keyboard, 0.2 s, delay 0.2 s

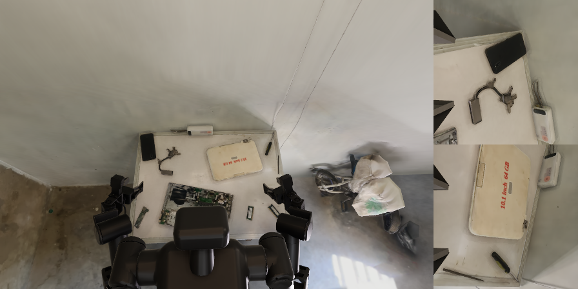R 282 1145 358, -31 63 71, 92 0 40, 67. L -371 1137 357, 21 60 77, 96 0 -27, 67. Camera 1266, 1 90 44, 100 -2 0

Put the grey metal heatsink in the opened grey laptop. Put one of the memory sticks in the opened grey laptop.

R> a6 f3 s6 k2 q8 l2 x19 L> d7 f4 w7 k3 e4 j1 x28
